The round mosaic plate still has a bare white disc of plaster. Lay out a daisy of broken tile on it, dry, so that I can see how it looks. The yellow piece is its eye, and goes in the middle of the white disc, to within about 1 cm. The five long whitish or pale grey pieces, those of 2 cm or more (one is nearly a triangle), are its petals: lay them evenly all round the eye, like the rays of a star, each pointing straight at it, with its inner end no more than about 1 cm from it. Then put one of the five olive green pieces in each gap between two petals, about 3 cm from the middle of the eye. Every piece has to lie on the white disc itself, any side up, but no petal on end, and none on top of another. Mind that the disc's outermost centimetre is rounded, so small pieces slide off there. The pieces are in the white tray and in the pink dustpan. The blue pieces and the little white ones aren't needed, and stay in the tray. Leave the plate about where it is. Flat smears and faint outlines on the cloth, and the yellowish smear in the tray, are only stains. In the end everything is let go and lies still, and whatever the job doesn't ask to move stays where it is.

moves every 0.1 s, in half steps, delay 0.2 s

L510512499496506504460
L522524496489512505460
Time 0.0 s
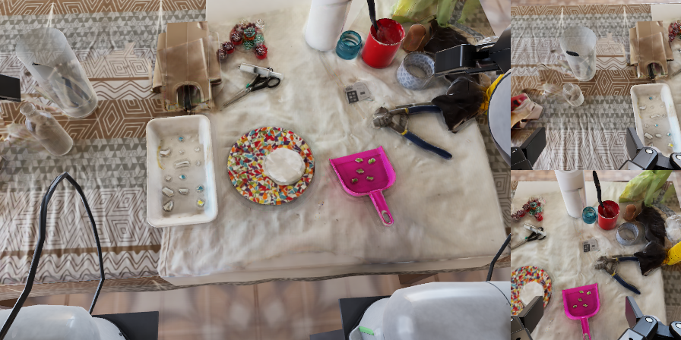C566 R579618345495588548600502507089e576575194 L405623334499588547600499505088e430574186

L541546494485516509460
L555564494483520508460
L557568492483520508460
L559574492483520508469
L557576492485520509480
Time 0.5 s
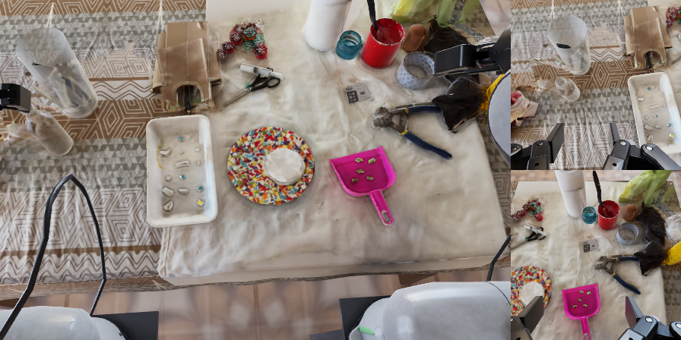C566 R579618345495588548600502507089e576575194 L410630333499591541600502499049e429572187

L559578494487522509490
L542556500491516505500
L544558501491516505500
L546560501491516505500
L556572500489520505500
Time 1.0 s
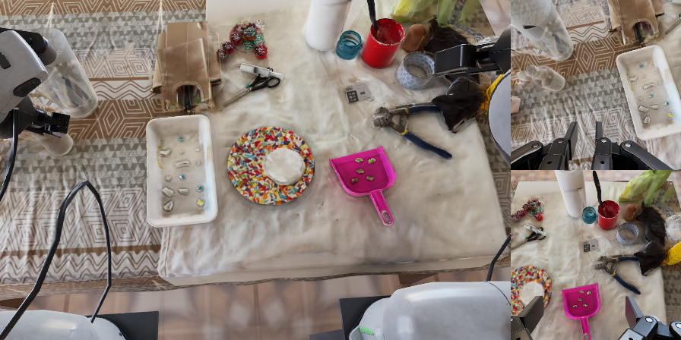C566 R579618345495588548600502507089e576575194 L419643331499595532599505487024e425568190

L546556501492516503500
L548558501490516501500
L552562501490516501500
L560572500488518503500
L550556501492514501500
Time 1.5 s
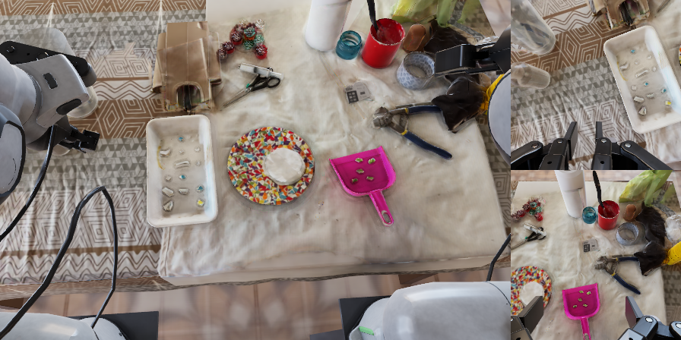C566 R579618345495588548600502507089e576575194 L426654330498597525597508478024e423563196

L552560499490514501500
L554564500490516499500
L562574498488518499500
L552558499490514499500
L553562497488514499500
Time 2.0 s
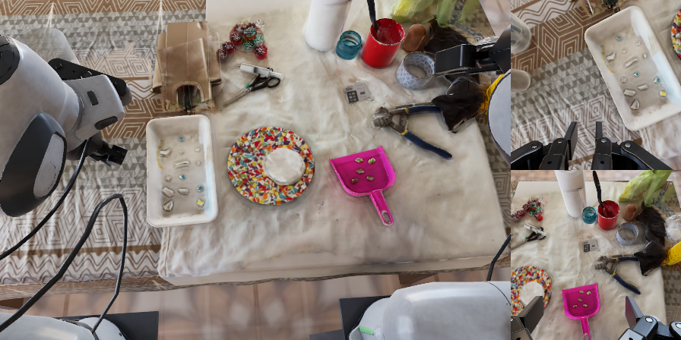C566 R579618345495588548600502507089e576575194 L434666329498598519594508468024e421557206

L556566500488516499500
L562570500488518499500
L552556501490514497500
L550552503488514497500
L544546506490514497500
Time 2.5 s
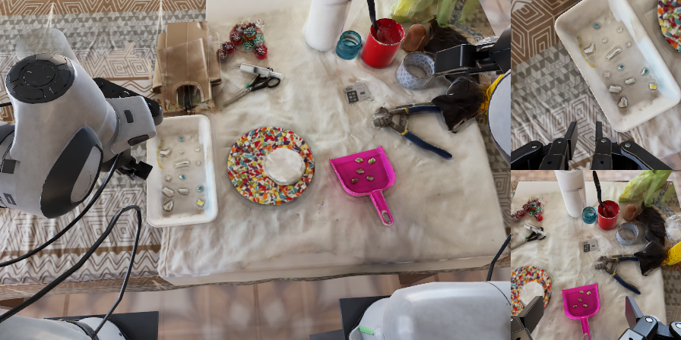C566 R579618345495588548600502507089e576575194 L442678327498599512591507459024e421551220

L543542508490514497500
L541538508490512497500
L537532508492510497500
L533526509494510497500
L527516509496508498500
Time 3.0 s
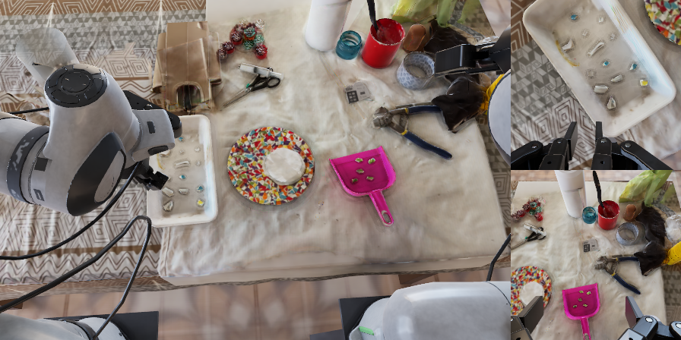C566 R579618345495588548600502507089e576575194 L447686326498600506588504453024e423548233

L525512509496508498500
L525510509494510497500
L525512509494510497500
L525514507492512497500
L523512506494510495500
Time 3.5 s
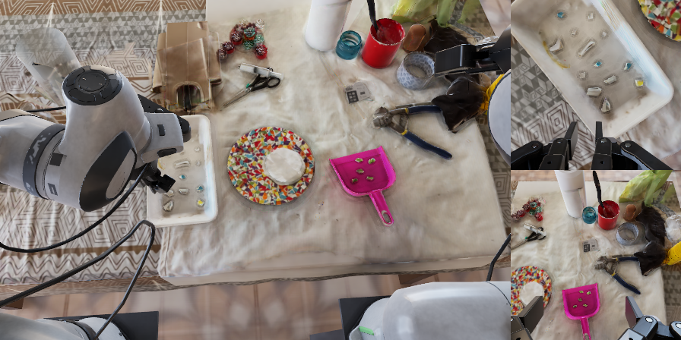C566 R579618345495588548600502507089e576575194 L450690326498600503586503449024e425547240

L521508506494508495500
L517502508496504496500
L515498508
L513496507
L514496505
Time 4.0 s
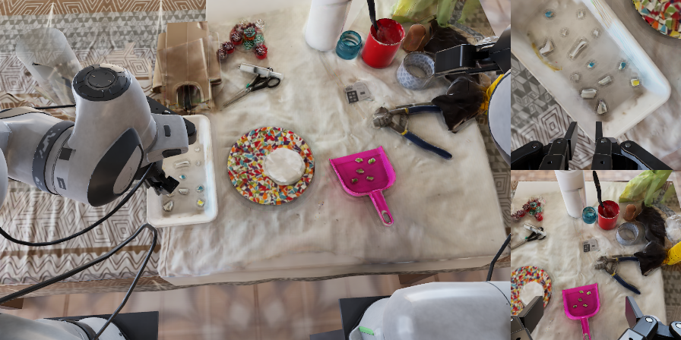C566 R579618345495588548600502507089e576575194 L451692326498600500584501445024e426546244

L510496505
L506498503
hold
hold
hold
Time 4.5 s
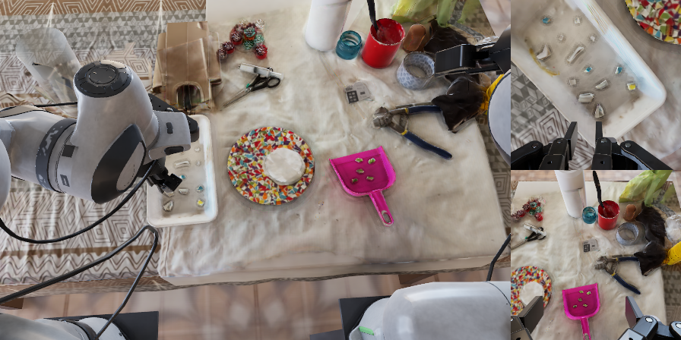C566 R579618345495588548600502507089e576575194 L453692327500600500583500445024e426546245

hold
hold
hold
L502500496500512500494
L506500497500524500494
L514498497500538500500
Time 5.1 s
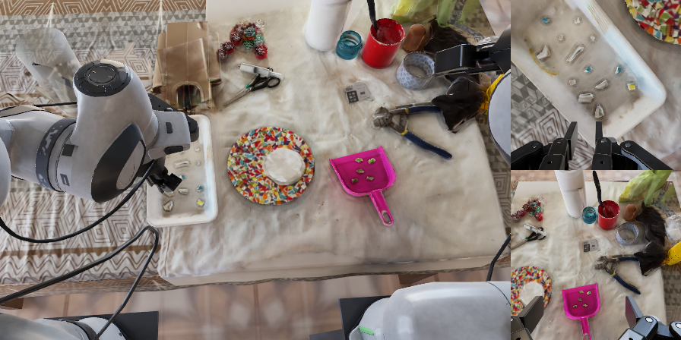C566 R579618345495588548600502507089e576575194 L453692327500600500583500444023e426546245

L520500498500546500500
L524500498500550502500
L524500498500552502500
L524500498502554502500
L524500500502554502500
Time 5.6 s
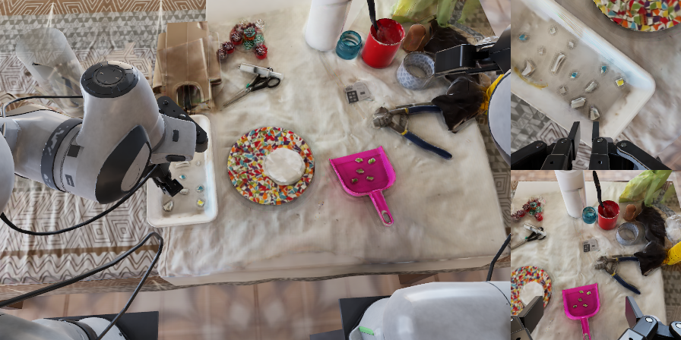C566 R579618345495588548600502507089e576575194 L456692327501600499567499426017e425546245

L522500500502556502500
L522502502502556502500
L520502502502556502500
L520502502502556504500
L522502504502556504500
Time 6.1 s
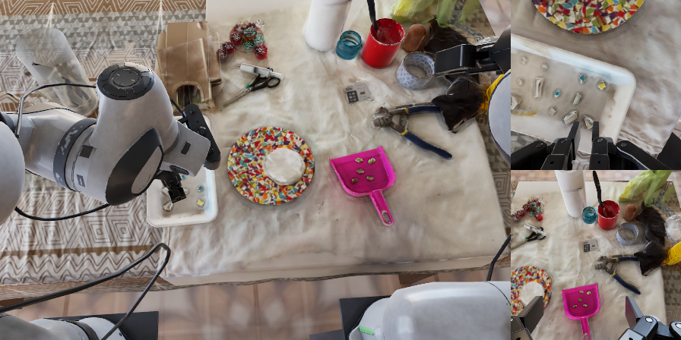C566 R579618345495588548600502507089e576575194 L462692326501600499538499408017e426546246

L522502504502556504500
L520502504502556504500
L520502504502556504500
L518516504502556504500
L518528504504558504500
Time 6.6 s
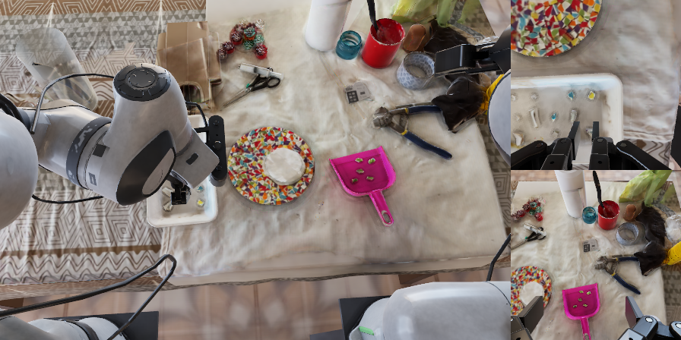C566 R579618345495588548600502507089e576575194 L468692325502600499505499400017e426546249

L516556504504556504500
L513572507504550502500
L509576507504542502500
L503570508504532502500
L503560510504526502500
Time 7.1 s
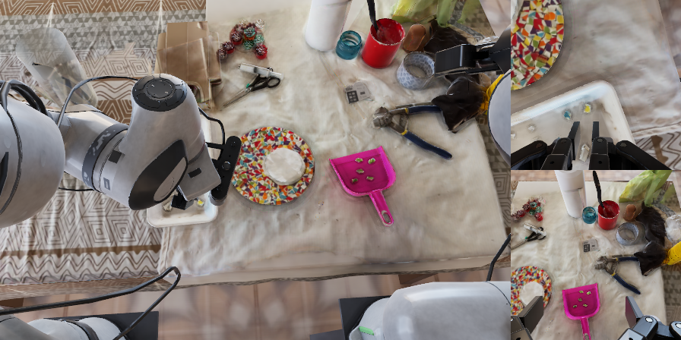C566 R579618345495588548600502507089e576575194 L471698324501600499473499404017e429547255

L503550510504518502500
L503542510504512500500
L501530510504508500500
L501524508504506500500
L501522508504504500500
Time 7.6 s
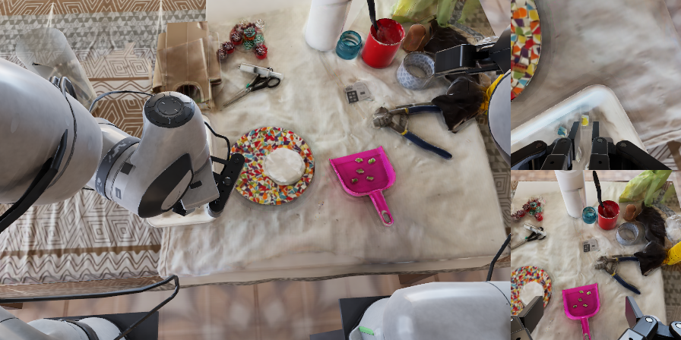C566 R579618345495588548600502507089e576575194 L472707324500600498462498408017e435550265

L501518508504504500500
L499512508504504500500
L499508508506504501500
L499504508506504501500
L499502506506504501500
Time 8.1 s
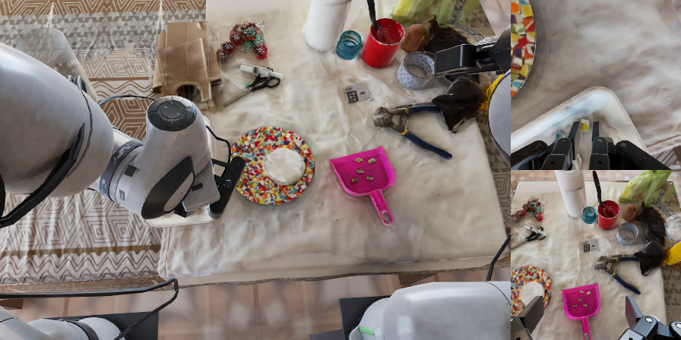C566 R579618345495588548600502507089e576575194 L472711325500600498461498408017e437551269

L502502504
hold
L500506498
L498510498
L498514496
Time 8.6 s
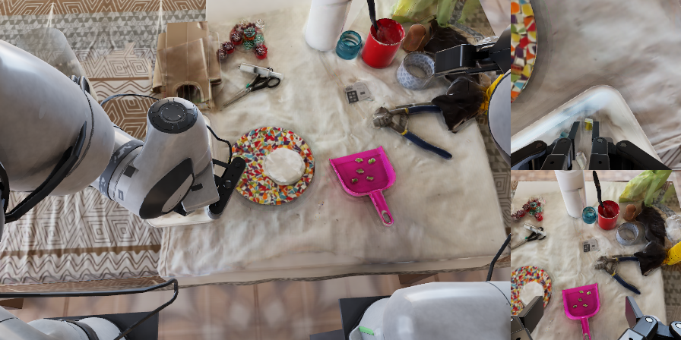C566 R579618345495588548600502507089e576575194 L472711326500600500458500409017e437551270

L496514496
L498512496
L498506496
hold
hold
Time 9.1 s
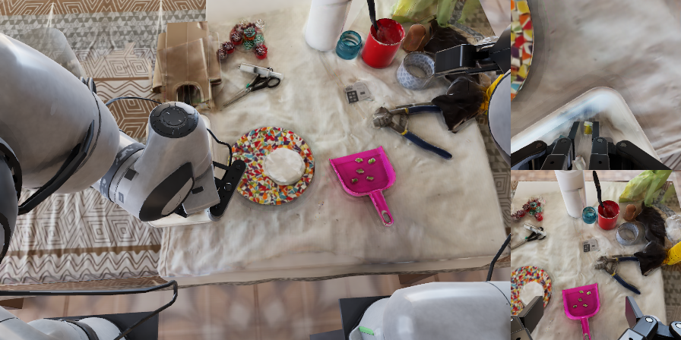C566 R579618345495588548600502507089e576575194 L472713326500600500459500409017e438552272

hold
hold
L498498498500498500482
L498498498500498500482
L498498498500500500485
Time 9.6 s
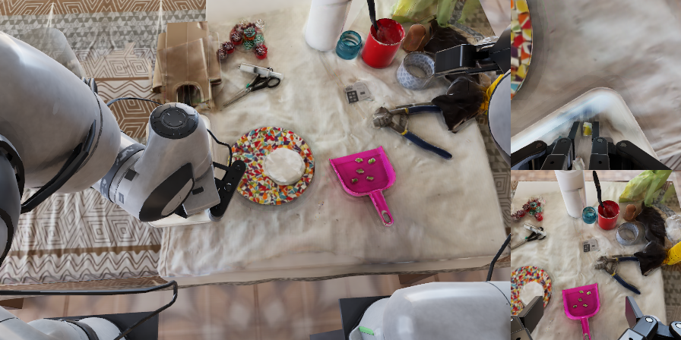C566 R579618345495588548600502507089e576575194 L472713326500600500459500409016e439552272

L498498498500500500491
L498498498500500500491
L498498498500500500491
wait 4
L496486496
L493472489498502500491
L493464491
L495460491
L499444494
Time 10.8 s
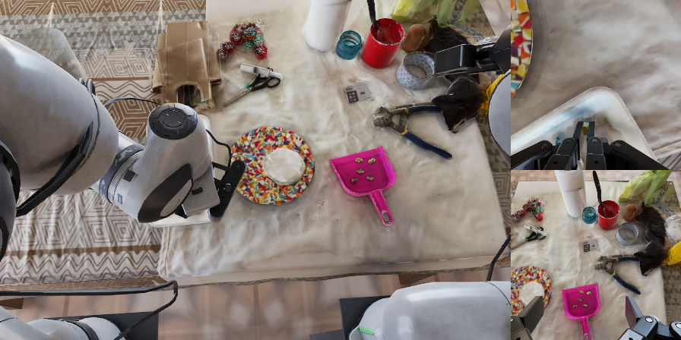C566 R579618345495588548600502507089e576575194 L471712325500600500460500408009e438552271

L501430494
L527430507
L552434517
L564448523
L581468530
